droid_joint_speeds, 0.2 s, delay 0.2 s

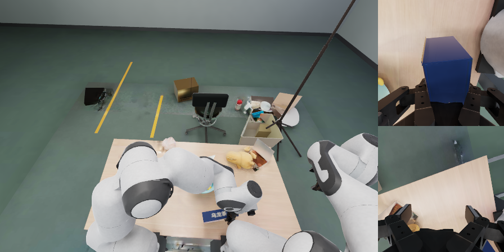R joints -19 -27 -27 -140 -13 115 26, 270 -566 310, 0 0 -100, -95 32 0, 85. L joints -13 19 -56 -136 21 133 -46, 148 -181 97, -9 17 -98, -99 -10 7, 42. Camera -44 24 1064, 63 1 -78, 4 -100 2

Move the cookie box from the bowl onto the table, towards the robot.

[0.00, 0.00, 0.00, 0.00, 0.00, 0.00, 0.00, 0.00, -0.02, 0.04, 0.02, 0.01, 0.03, -0.02, 0.00, 0.96]
